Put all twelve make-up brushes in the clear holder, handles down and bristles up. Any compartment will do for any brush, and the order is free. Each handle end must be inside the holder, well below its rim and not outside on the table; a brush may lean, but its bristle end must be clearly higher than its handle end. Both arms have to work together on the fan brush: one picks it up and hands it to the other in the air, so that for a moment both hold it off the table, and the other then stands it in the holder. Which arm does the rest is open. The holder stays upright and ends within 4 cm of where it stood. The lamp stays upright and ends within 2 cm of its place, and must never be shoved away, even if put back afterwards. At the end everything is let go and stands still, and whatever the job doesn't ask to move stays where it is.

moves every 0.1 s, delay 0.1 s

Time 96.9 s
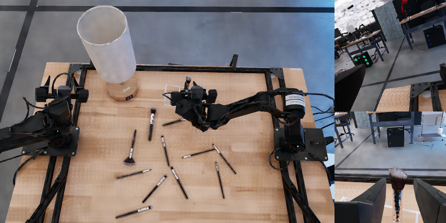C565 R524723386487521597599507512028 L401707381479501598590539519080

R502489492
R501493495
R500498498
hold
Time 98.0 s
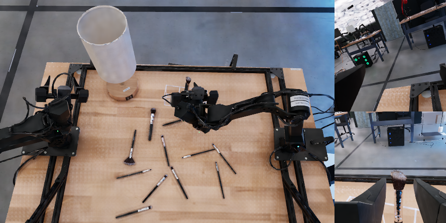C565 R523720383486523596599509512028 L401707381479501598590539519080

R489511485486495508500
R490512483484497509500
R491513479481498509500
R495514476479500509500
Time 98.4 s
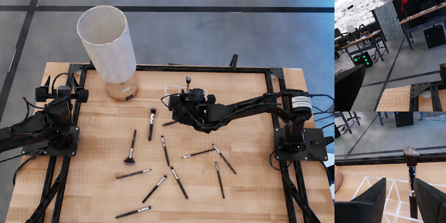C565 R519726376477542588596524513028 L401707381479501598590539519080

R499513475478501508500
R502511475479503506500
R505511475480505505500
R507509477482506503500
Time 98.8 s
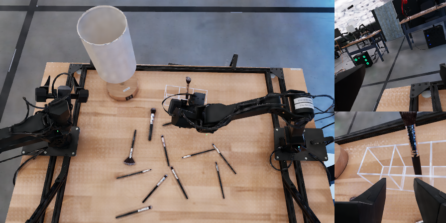C565 R520731366476563573594535500028 L401707381479501598590539519080

R507507480485506503500
R506504485489505501500
R504502491493504501500
R502500496497502500500
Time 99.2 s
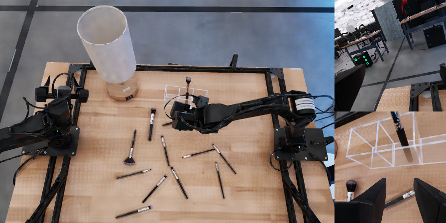C565 R522732360479574564592537487028 L401707381479501598590539519080

hold
hold
hold
hold
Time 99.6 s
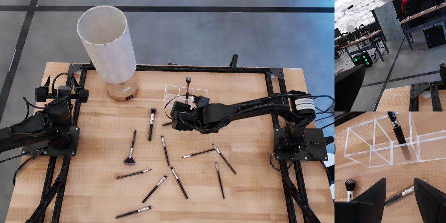C565 R522733360480574564592537486028 L401707381479501598590539519080

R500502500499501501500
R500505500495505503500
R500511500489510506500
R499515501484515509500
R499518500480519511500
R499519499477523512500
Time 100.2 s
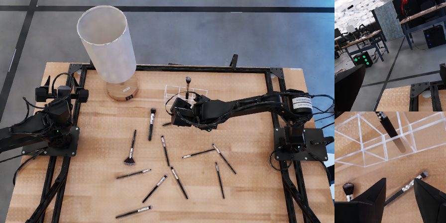C565 R522737360482582554585541466028 L401707381479501598590539519080

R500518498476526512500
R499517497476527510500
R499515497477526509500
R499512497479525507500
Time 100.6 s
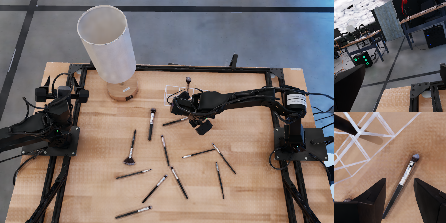C565 R522745359484594529554533423028 L401707381479501598590539519080

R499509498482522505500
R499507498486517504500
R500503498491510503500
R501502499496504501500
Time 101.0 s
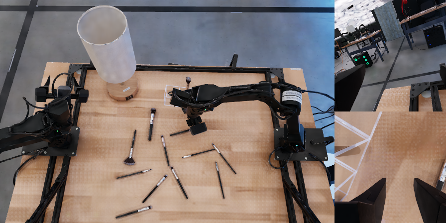C565 R522748358484598515531519407028 L401707381479501598590539519080

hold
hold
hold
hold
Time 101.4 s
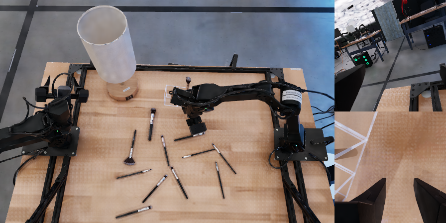C565 R522748358484598514531518407028 L401707381479501598590539519080

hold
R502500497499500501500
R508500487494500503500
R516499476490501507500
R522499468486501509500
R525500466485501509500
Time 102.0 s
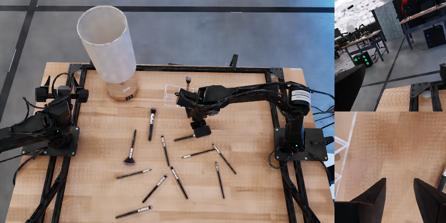C565 R527748350476597503529510405028 L401707381479501598590539519080

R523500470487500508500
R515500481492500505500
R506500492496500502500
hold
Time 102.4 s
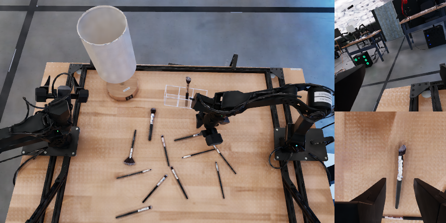C565 R534748342469595491528499404028 L401707381479501598590539519080

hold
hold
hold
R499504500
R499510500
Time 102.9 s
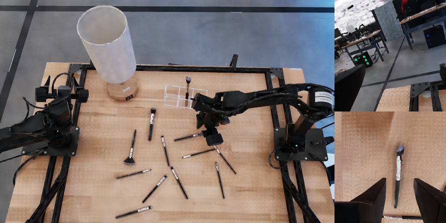C565 R534748342468594490528499404028 L401707381479501598590539519080

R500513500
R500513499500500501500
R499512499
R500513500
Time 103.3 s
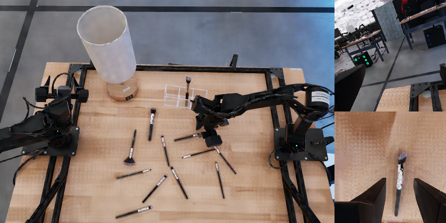C565 R534753342467594491528500404028 L401707381479501598590539519080

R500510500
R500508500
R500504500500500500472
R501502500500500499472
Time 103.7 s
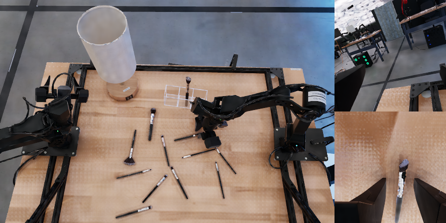C565 R533755341466594490528500404016 L401707381479501598590539519080

R502502500500501499484
R502503500500501499494
R502503500500500499494
R502502500500500499494
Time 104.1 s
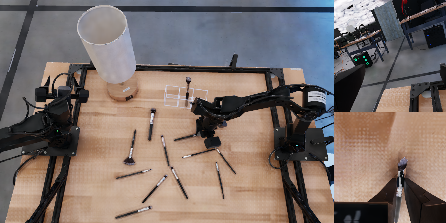C565 R533755341466594490527500404007 L401707381479501598590539519080

R502496500
R502491500
R501486500501498500494
R499483500501496501494
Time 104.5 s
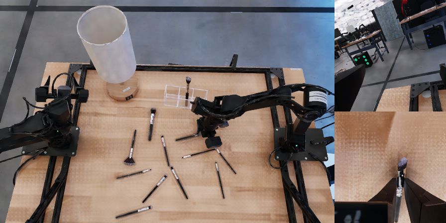C565 R534753341468594490528499404007 L401707381479501598590539519080

R498484499500491500494
R499485499500487500494
R499484499500483501494
R500485499500481501494
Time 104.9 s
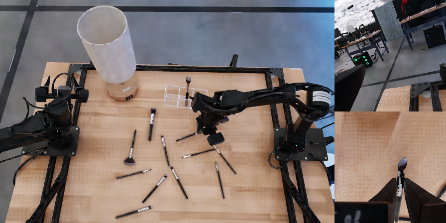C565 R534747341470594485543499410007 L401707381479501598590539519080

R500484499500480500494
R500484499500480500494
R500491499500488500494
R499497499500496501494
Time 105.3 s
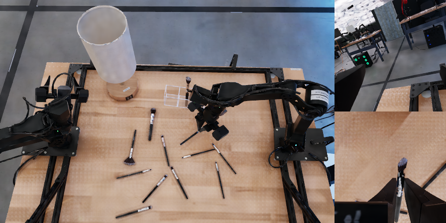C565 R534742341475594478565499424007 L401707381479501598590539519080

hold
hold
hold
hold
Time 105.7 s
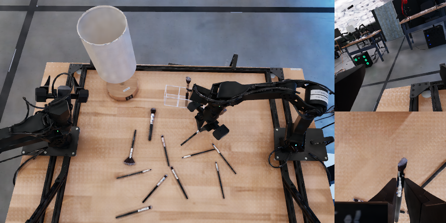C565 R534742341474594478564499423007 L401707381479501598590539519080

R497498503502499500494
R493497509506497501494
R486494517511493502494
R480490525517489502494
R475486532522486502494
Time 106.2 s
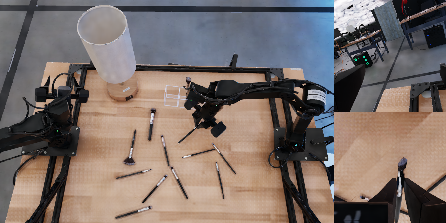C565 R529740347474596488570510430007 L401707381479501598590539519080

R473483538525484501494
R471478541528483499494
R471473544531482497494
R473469546532482495494
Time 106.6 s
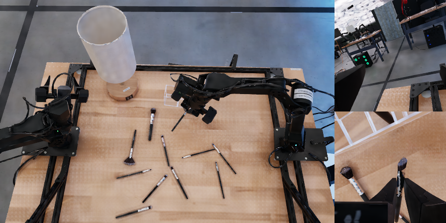C565 R518732363474595518585531457007 L401707381479501598590539519080

R475467544532483492494
R478465542532485490494
R482463539530486488494
R486463535528488488494
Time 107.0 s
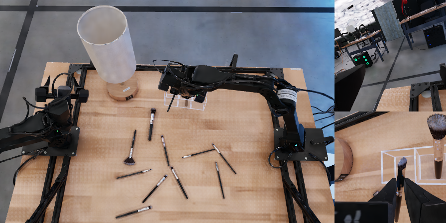C565 R508718380478583551595530493007 L401707381479501598590539519080

R490465530525491488494
R493469524521493488494
R496474518517495489494
R497481512513497492494
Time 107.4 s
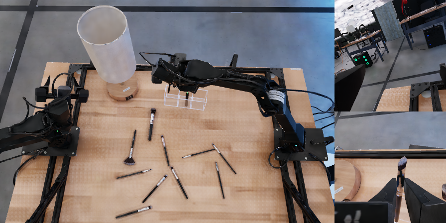C565 R505706391483568572599513511007 L401707381479501598590539519080

R498489507508499495494
R500496503503500498494
hold
hold
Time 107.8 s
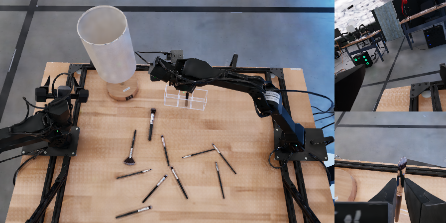C565 R505703393485563576599508513007 L401707381479501598590539519080

hold
hold
R500505500
R499511500
R499514500
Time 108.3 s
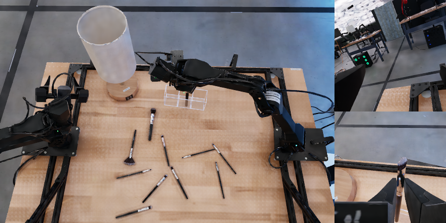C565 R505705393485563576599508513007 L401707381479501598590539519080

R499513500
R499513501
R498513501
R497513501
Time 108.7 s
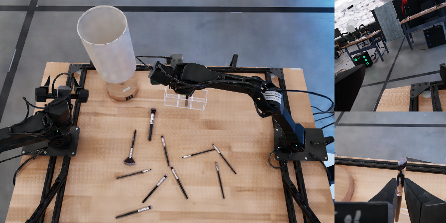C565 R504710393485563576599508512007 L401707381479501598590539519080

R497513501
R498513501
R498514501
R497514500
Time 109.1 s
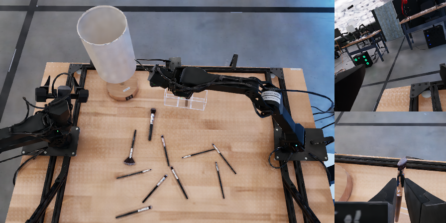C565 R503715393485563576599508512007 L401707381479501598590539519080

R498514500
R498513499
R498514497
R499513496
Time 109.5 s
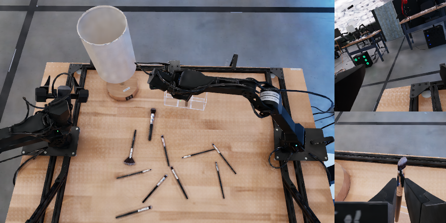C565 R503720393485563576599508513007 L401707381479501598590539519080

R499514496
R499513496
R499513496
R499509497
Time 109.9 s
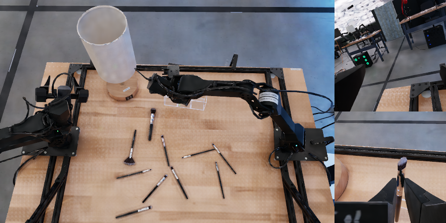C565 R502725392485563576599508513007 L401707381479501598590539519080

R500507498
R500506497
R500504498500500500516
R499502499500500500516
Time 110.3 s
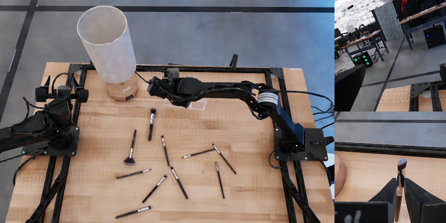C565 R502727391485563576599508513008 L401707381479501598590539519080

R500501500500500500512
hold
hold
hold
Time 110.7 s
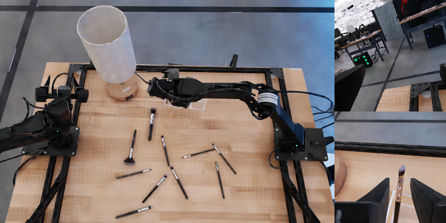C565 R502728391485563576599508513021 L401707381479501598590539519080

hold
R501495496
R501492493
R501488491
R501488491
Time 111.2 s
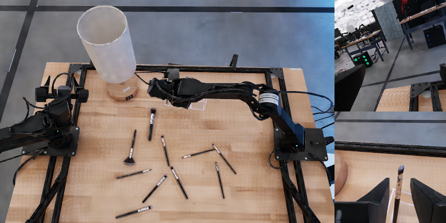C565 R503725389485563576599508513021 L401707381479501598590539519080

R501488491
R501489491
R500493495
R500497498
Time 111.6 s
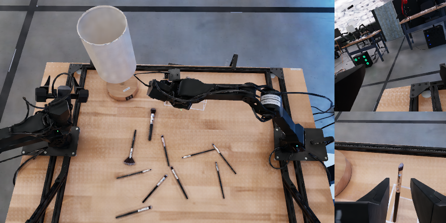C565 R503721385485563576599508513021 L401707381479501598590539519080

hold
hold
R500501498499499498500
R499506492497495494500
R498512484495489489500
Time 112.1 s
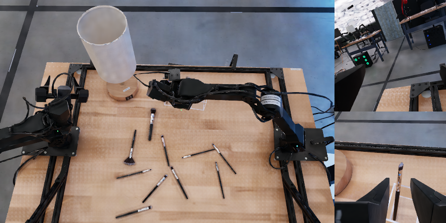C565 R503721385486565575599505514021 L401707381479501598590539519080

R497518474494483484500
R498522467492479480500
R501526460490475476500
R504527456489472474500
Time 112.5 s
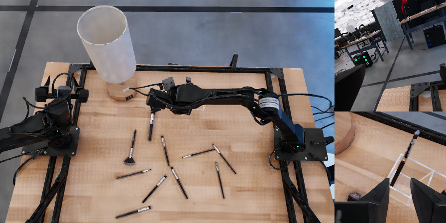C565 R503729372485577562589483542021 L401707381479501598590539519080

R508528451488469473500
R512526448487467473500
R515524446485465473500
R519522446485465474500
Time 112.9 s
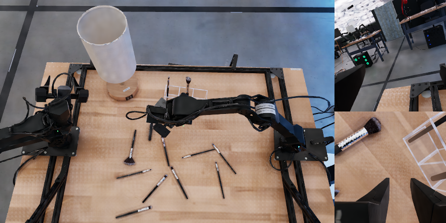C565 R507739352494591541552468579021 L401707381479501598590539519080

R522519448484466475500
R524515450484468477500
R524511455484470480500
R524508460485473483500
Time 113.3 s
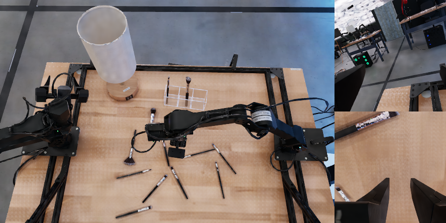C565 R516745332511597520502480598021 L401707381479501598590539519080

R521506465487477486500
R518503472489482488500
R513502480491487492500
R508500488495493495500
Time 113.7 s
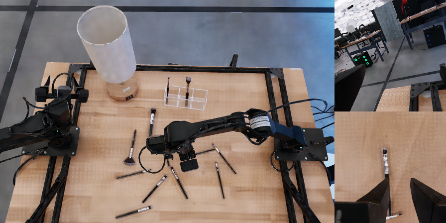C565 R524747320523597508474498596021 L401707381479501598590539519080

R504501496498497498500
hold
hold
hold
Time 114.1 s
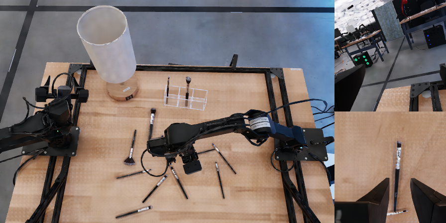C565 R524747319525597507472500596021 L401707381479501598590539519080

hold
R499505499
R499511499
R500514499
R501514499500501500500
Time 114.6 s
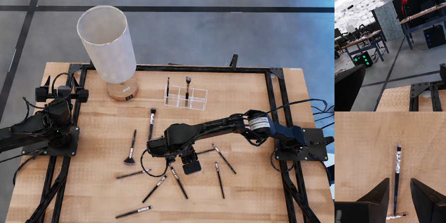C565 R524750319524597507472500596021 L401707381479501598590539519080

R500514499
R499514500
R499511500
R500508500
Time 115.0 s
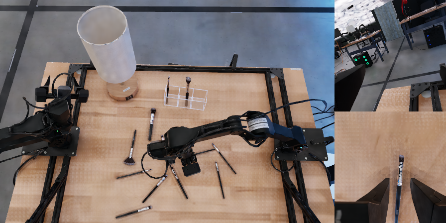C565 R524755319524597507472500596021 L401707381479501598590539519080

R500504500500500500480
R501502500500500500480
R501503500500500500490
R501503500
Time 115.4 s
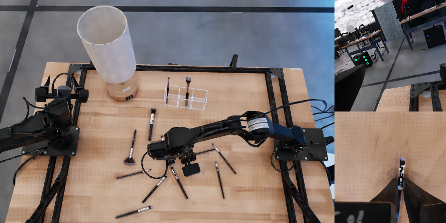C565 R524755319523597507472500596004 L401707381479501598590539519080

R501502500
R501503500
R501497500
R502490500
R501486500500502500497
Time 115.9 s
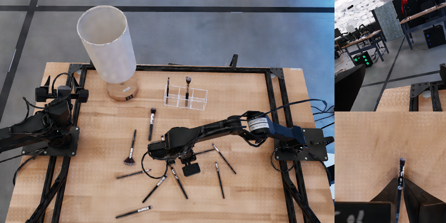C565 R524755319524597507472500596004 L401707381479501598590539519080

R499483500500505500497
R499483500500510500497
R499483500499513501497
R500484500499517500497
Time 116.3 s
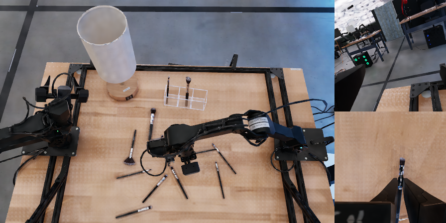C565 R524749319525597504483500599004 L401707381479501598590539519080

R500483499499519501497
R500483499500520501497
R500485500500520500497
R499490500500511500497
